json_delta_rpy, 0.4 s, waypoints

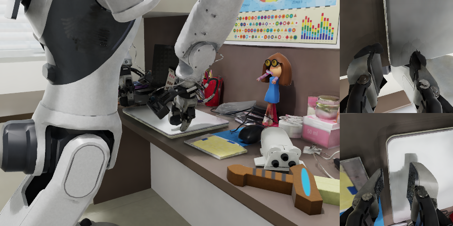R 211 -133 43, 0 29 -96, -2 96 29, 31. L 196 224 42, 1 -31 -95, 2 -95 31, 31. Camera -280 -885 337, 50 82 -27, 86 -52 0

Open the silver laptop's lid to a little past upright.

{"right": {"position": {"x": -15.3, "y": 3.2, "z": -5.6}, "rotation": {"roll": -1.7, "pitch": 0.3, "yaw": 0.5}}, "left": {"position": {"x": -8.5, "y": -4.7, "z": -4.1}, "rotation": {"roll": 2.8, "pitch": 0.0, "yaw": -0.5}, "grip": 0.25}}
